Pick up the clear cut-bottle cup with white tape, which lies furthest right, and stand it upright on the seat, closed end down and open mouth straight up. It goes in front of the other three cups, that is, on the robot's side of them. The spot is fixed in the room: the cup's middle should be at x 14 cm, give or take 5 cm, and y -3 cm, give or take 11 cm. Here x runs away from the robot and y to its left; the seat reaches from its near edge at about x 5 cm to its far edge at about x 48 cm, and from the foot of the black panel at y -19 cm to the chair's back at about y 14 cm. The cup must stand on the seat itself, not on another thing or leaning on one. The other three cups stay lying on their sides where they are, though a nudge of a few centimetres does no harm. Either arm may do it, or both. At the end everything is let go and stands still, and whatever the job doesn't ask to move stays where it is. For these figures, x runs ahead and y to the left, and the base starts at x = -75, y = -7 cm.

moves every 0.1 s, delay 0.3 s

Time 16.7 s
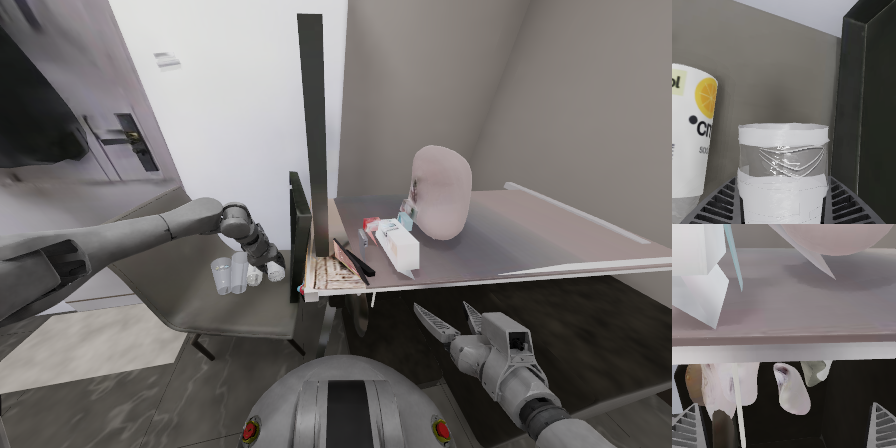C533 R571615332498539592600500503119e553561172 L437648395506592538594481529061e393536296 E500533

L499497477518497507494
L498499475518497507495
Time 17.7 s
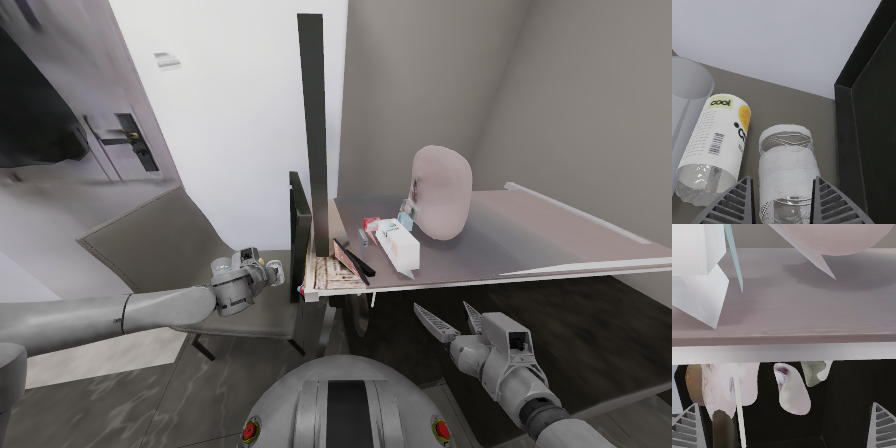C533 R571615332498539592600500503119e553561172 L435641385488565575595485528043e385543280 E500533

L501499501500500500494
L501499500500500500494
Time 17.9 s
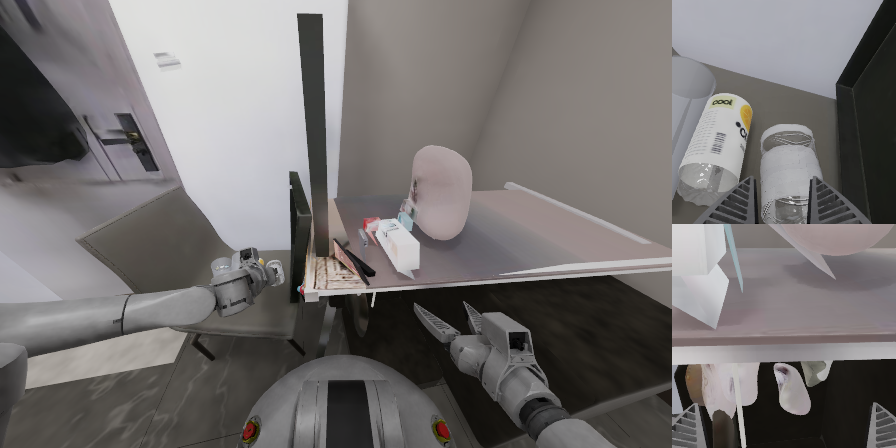C533 R571615332498539592600500503119e553561172 L435641385488565575595485528037e385543280 E500533

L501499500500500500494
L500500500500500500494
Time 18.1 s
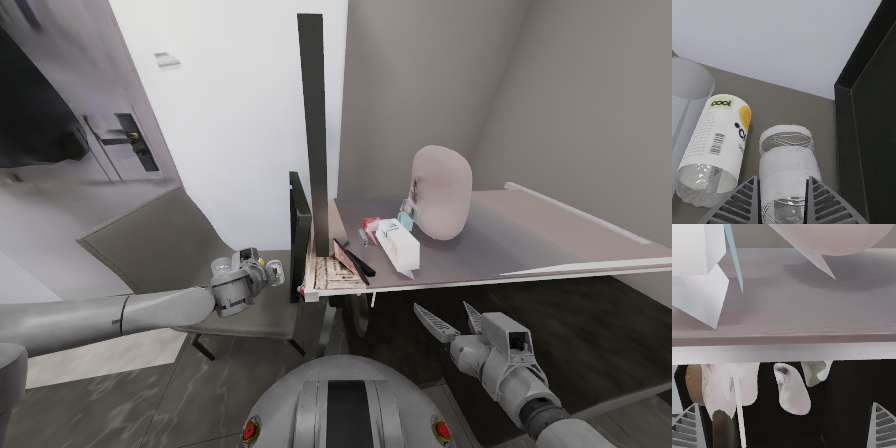C533 R571615332498539592600500503119e553561172 L435641385488565575595485527032e384543280 E500533

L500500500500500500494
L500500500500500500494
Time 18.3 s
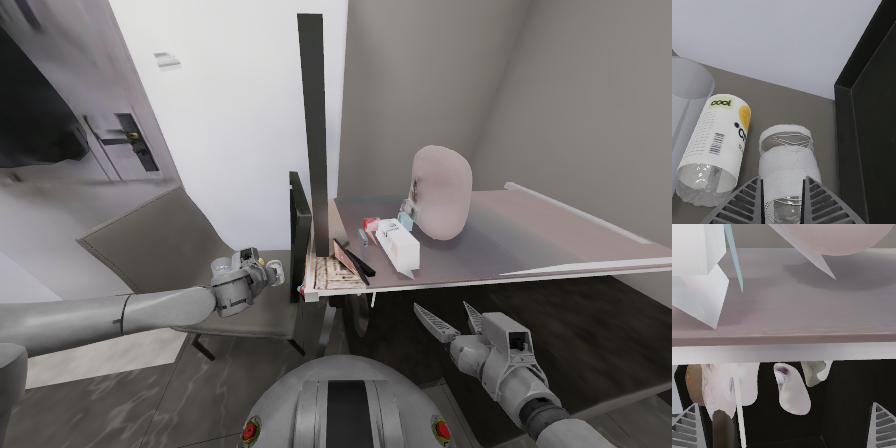C533 R571615332498539592600500503119e553561172 L435641385488565575595485528029e385543280 E500533

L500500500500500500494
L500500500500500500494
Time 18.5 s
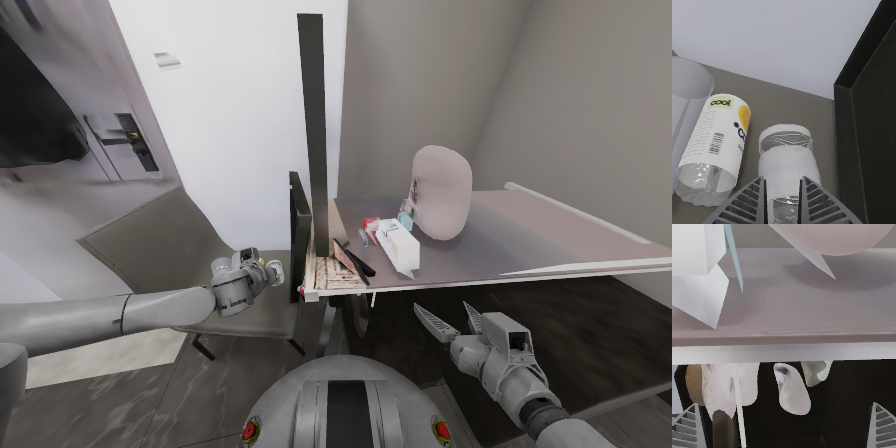C533 R571615332498539592600500503119e553561172 L435641385488565575595485528023e385543280 E500533

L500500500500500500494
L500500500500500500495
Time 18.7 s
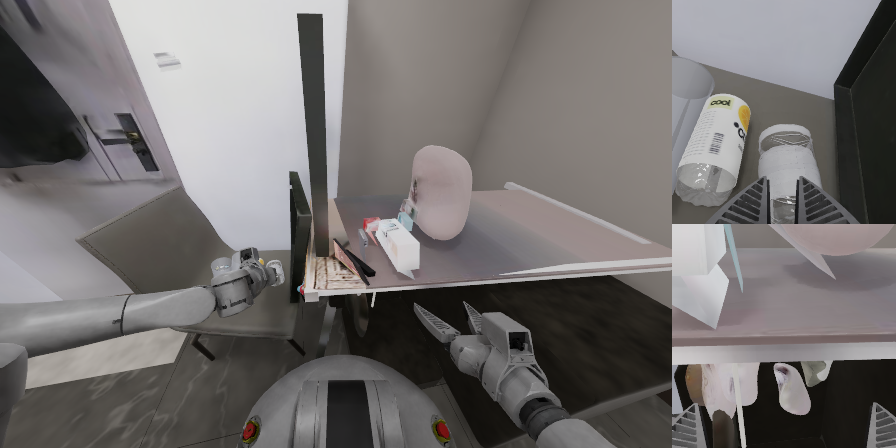C533 R571615332498539592600500503119e553561172 L435641385488565575595485528018e385543280 E500533

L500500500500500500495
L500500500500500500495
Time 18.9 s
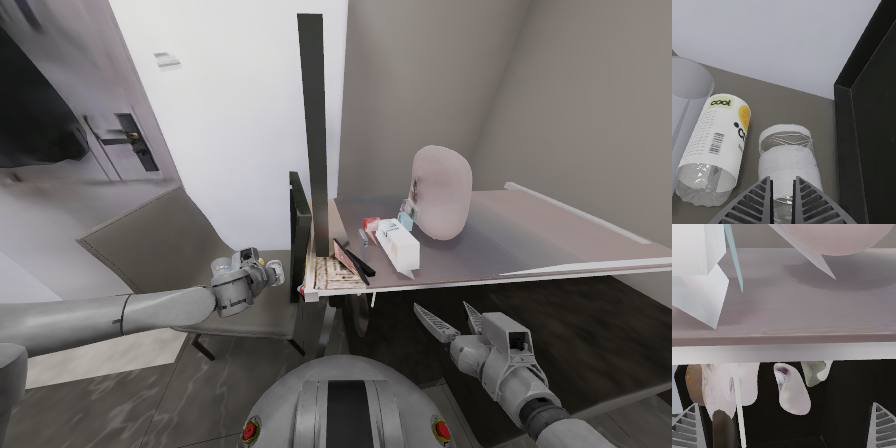C533 R571615332498539592600500503119e553561172 L435641385488565575595485528015e385543280 E500533

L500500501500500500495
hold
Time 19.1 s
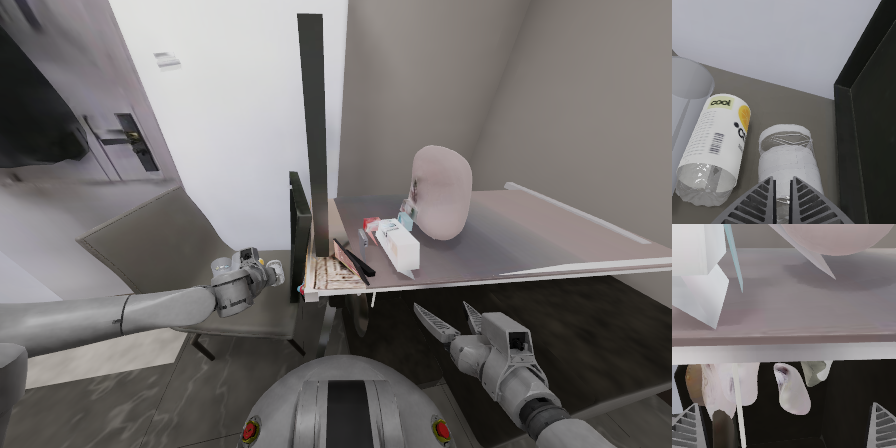C533 R571615332498539592600500503119e553561172 L435641385488565575595485528008e385543280 E500533

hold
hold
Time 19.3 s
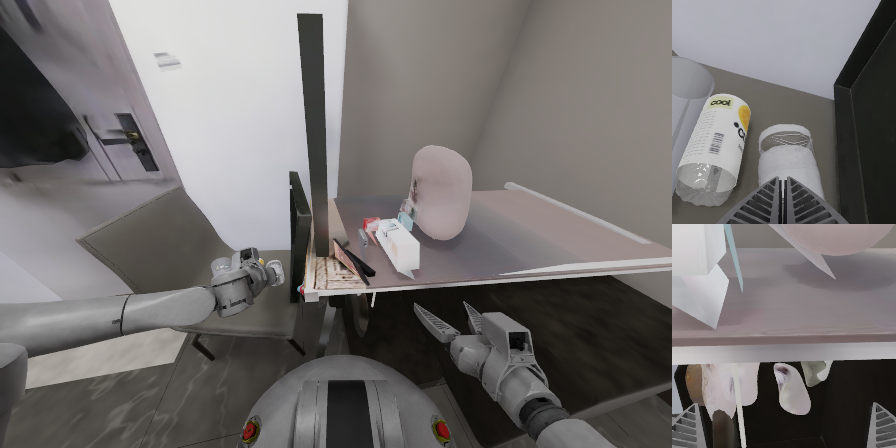C533 R571615332498539592600500503119e553561172 L435641385488565575595485528001e385543280 E500533

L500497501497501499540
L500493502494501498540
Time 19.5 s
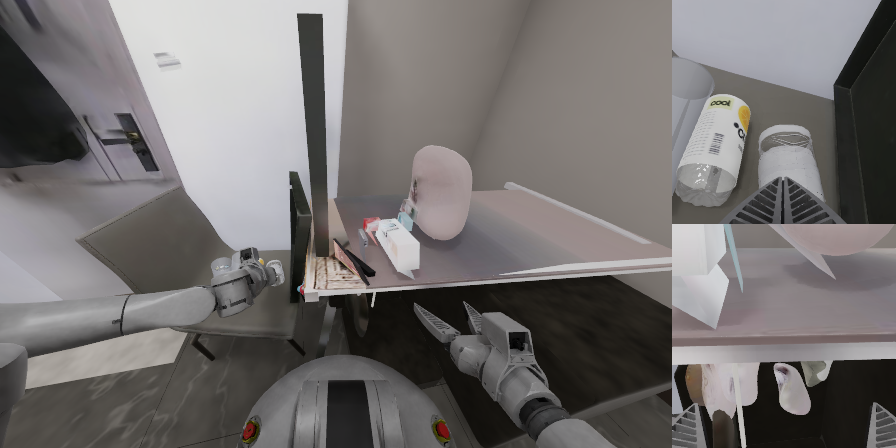C533 R571615332498539592600500503119e553561172 L435641385488565575595485528000e384543280 E500533

L499487505488501496540
L500484507484501494540
L498482511484501494536
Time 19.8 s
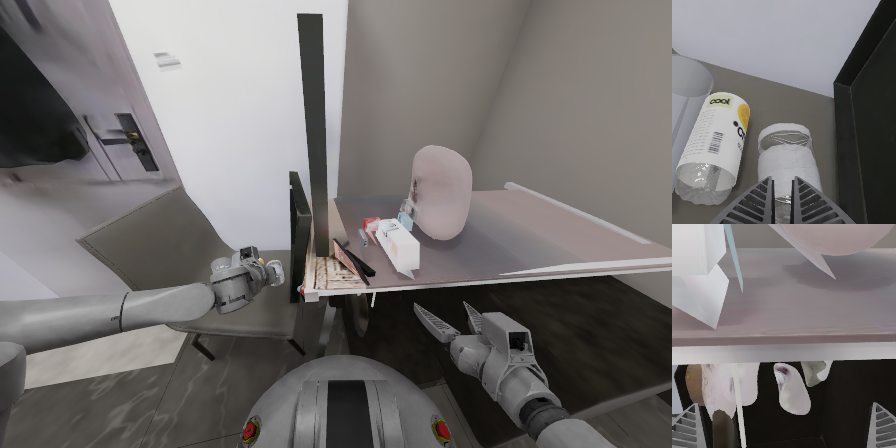C533 R571615332498539592600500503119e553561172 L435640385489567573595485528024e384541280 E500533

L498486512484502494519
L500492512483502493506
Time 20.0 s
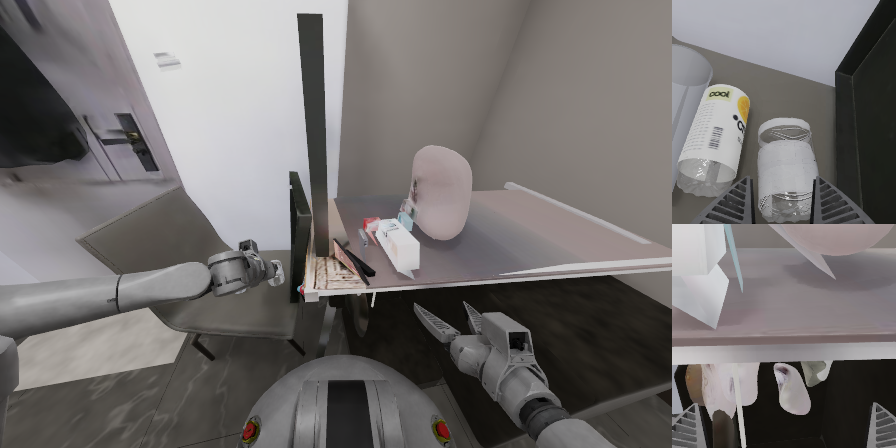C533 R571615332498539592600500503119e553561172 L435640384492573568595484529044e384538280 E500533

L500496512483502493500
L501501511484502494500
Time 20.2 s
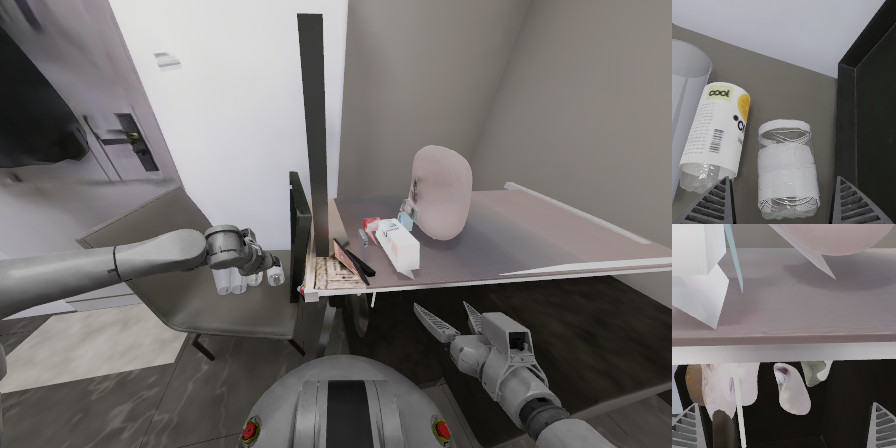C533 R571615332498539592600500503119e553561172 L435636386496583556594483531076e384533282 E500533

L502504511484501494500
L503506508488501495500
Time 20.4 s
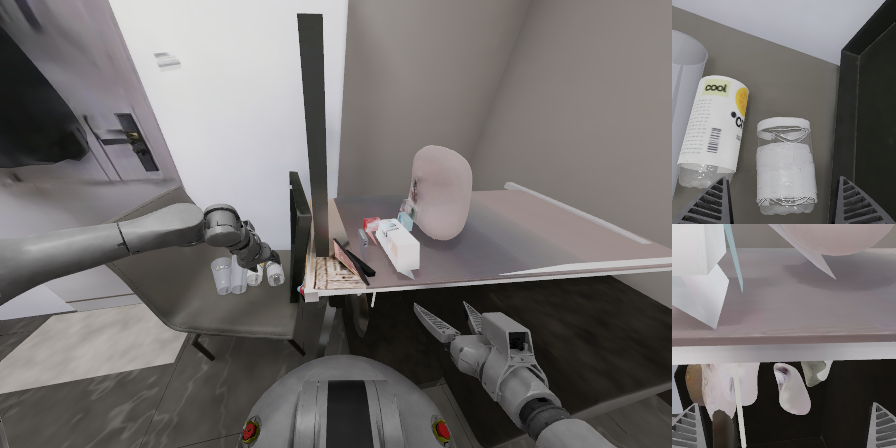C533 R571615332498539592600500503119e553561172 L434636388501589545593482532079e386531286 E500533

L503504506493501497500e516490523
L502503502496501499500e509490512
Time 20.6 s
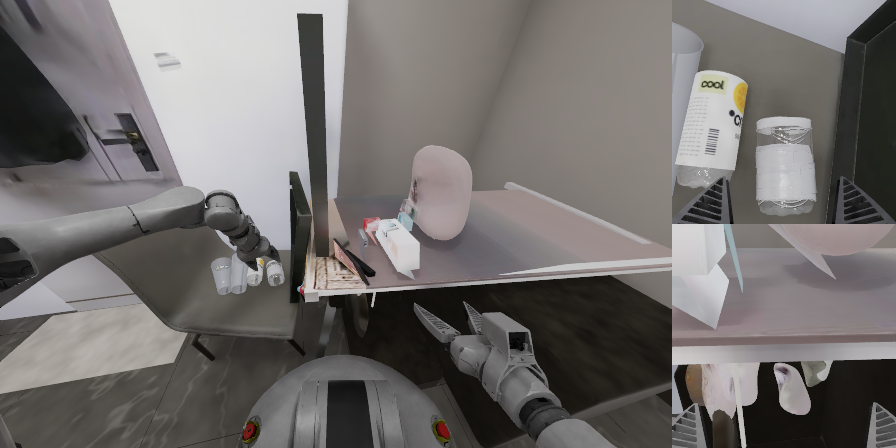C533 R571615332498539592600500503119e553561172 L434636389506594534592482534079e389530292 E500533

L502492507
L503496502
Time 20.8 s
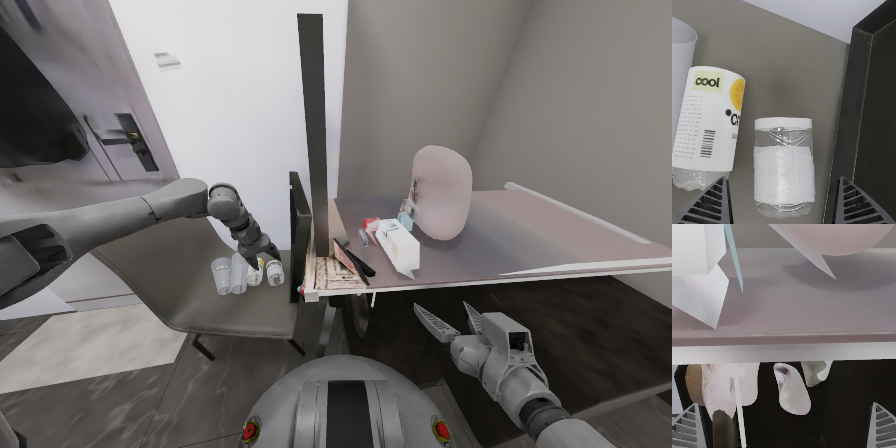C533 R571615332498539592600500503119e554561172 L434639390508596527592482535079e393530297 E500533

L502500499
L502501499
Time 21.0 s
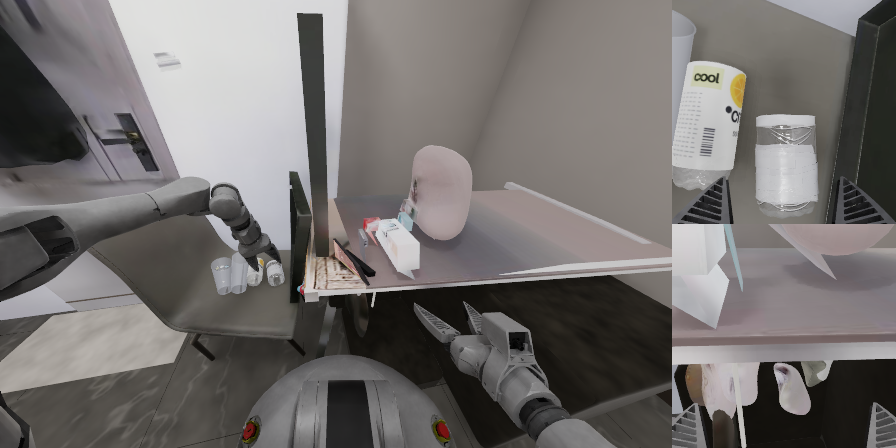C533 R571615332498539592600500503119e554561172 L434638391509596525592482535079e394528300 E500533

L501501498
hold
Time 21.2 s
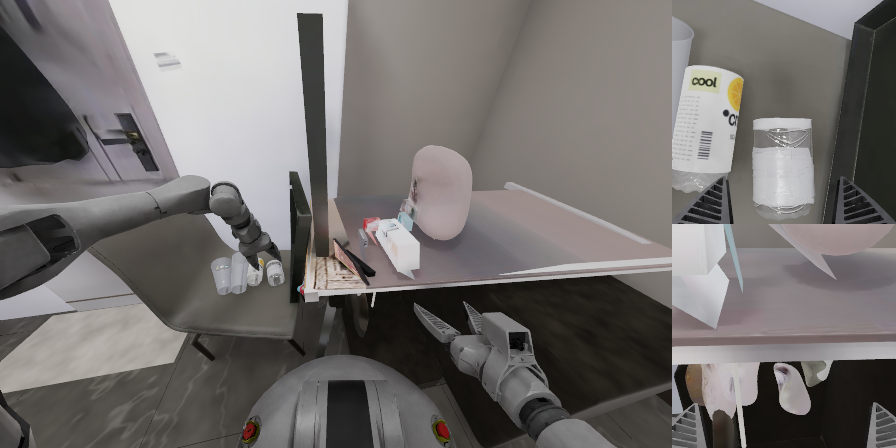C533 R571615332498539592600500503119e554561172 L434638392509596525592482534079e394528300 E500533

hold
hold
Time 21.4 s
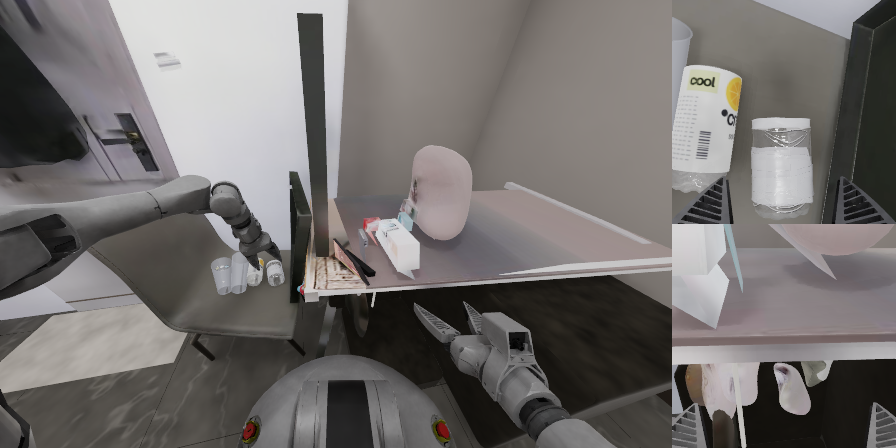C533 R571615332498539592600500503119e554561172 L434638392509596525592482534079e395528300 E500533

hold
L501508502497500498500
L501516504494500497500
L504528507492500496500
L507536509492500496500
L508538507494500497500e541509533
